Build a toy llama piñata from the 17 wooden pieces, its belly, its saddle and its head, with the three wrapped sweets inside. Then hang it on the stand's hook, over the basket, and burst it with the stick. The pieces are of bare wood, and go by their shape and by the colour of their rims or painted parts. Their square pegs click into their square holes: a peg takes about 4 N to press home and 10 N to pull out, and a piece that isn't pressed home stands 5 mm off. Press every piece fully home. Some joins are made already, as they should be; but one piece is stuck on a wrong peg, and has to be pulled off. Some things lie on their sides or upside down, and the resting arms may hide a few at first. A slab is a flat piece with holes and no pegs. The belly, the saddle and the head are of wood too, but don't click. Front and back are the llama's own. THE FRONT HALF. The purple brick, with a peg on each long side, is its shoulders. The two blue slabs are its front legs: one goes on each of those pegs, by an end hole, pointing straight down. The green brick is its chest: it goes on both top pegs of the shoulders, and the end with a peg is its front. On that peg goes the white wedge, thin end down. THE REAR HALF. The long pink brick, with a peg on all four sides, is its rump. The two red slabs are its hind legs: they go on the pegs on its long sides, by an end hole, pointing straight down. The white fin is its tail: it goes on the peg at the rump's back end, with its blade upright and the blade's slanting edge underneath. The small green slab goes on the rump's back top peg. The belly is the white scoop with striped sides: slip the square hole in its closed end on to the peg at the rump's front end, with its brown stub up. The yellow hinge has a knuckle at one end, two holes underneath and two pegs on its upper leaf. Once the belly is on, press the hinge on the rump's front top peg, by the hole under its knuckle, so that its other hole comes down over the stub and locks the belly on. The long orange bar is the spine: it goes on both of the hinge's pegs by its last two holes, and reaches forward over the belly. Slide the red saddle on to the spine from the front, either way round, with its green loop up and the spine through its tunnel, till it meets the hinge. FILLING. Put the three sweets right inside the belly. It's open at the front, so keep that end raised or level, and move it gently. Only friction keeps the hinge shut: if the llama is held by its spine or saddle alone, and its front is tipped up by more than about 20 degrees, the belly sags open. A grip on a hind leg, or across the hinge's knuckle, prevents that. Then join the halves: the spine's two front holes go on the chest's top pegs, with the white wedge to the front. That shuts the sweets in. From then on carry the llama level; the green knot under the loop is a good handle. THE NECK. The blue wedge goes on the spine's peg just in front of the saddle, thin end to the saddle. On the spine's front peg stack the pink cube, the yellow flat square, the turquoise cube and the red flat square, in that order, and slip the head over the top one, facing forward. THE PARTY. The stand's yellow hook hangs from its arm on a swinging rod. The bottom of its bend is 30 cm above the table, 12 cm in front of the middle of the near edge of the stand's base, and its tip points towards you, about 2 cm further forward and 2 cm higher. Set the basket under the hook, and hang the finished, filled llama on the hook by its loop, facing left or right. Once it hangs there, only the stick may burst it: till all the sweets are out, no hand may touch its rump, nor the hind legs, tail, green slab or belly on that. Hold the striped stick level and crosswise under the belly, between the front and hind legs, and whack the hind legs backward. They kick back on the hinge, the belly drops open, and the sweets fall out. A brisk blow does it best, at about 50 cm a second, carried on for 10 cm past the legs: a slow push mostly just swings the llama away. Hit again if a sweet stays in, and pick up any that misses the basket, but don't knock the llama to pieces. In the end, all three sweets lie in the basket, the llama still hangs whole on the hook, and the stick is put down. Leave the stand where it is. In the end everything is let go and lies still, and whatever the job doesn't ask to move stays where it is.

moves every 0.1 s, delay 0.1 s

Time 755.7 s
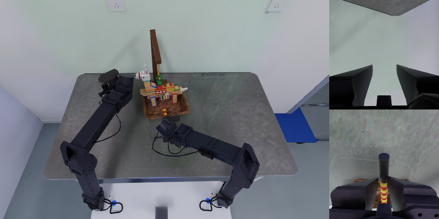C556 R505705348493586550401499488014 L431658395447534577418500443038

R490500542501503500490
R494501551
R493500555
R489501554
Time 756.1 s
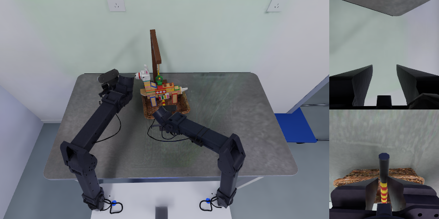C556 R502705365495585552400498494014 L431658395447534578417500444038

R485502546
R484503539
R486503525
R490503515
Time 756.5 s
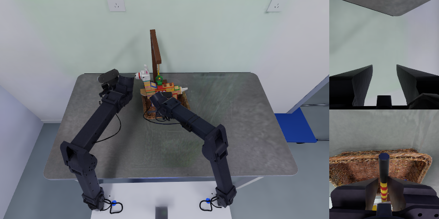C556 R496704384495585552400498493014 L431658395447534578417500444038

R494503505
R497503500
R548504504
R597503510
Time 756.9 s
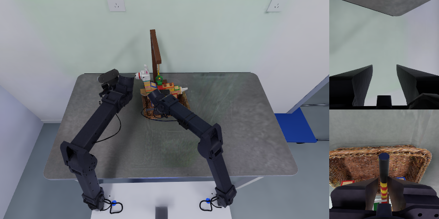C556 R497705386495586551400499491014 L431658395447534578417500444038

R628497520
R626495521503499502490
R571499510501497500490
R518501503501495501490
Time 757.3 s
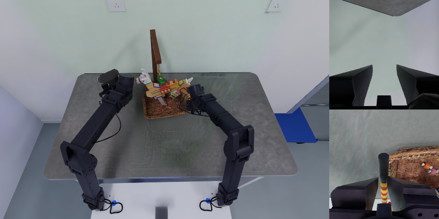C556 R544705392498586550400499497014 L431658395447534578417500444038

R485500499501493502490
R490499500500496502490
R497499501
R497500501
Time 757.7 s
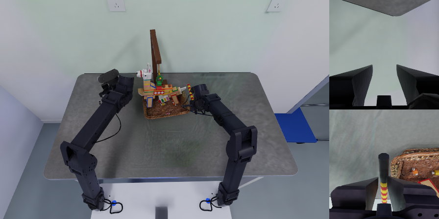C556 R544705392495586550400499493014 L431658395447534578417500444038

R497501500
R497501500
R497501500
R497501500
